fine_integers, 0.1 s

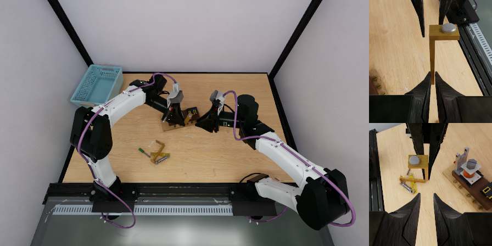R 244 -62 233, 27 94 -21, 93 -31 -21, 18. L 258 -1 204, -36 -88 -30, -93 31 20, 5. Camera -119 -3 849, 50 0 -86, 0 -100 0
24405,-6168,23283,-16644,-9940,-11491,1841,25801,-61,20382,12401,-14782,6570,488

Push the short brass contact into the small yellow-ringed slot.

24602,-5977,23496,-16598,-9960,-11552,1738,25862,-1,20334,12457,-14831,6548,0
